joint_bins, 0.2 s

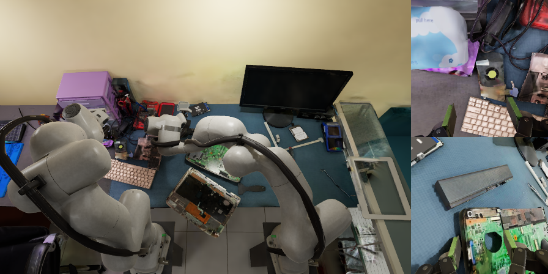R joints 33 67 32 -62 -65 81 89, 534 82 33, 23 -72 -65, -37 -69 63, 68. L joints 84 5 -53 -143 3 154 20, 440 557 118, 13 2 -99, 17 -99 0, 78. Camera -118 33 1178, 48 2 -88, 1 -100 -2

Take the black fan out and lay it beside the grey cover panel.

132 133 127 140 128 125 123 197 128 128 128 128 128 128 128 226
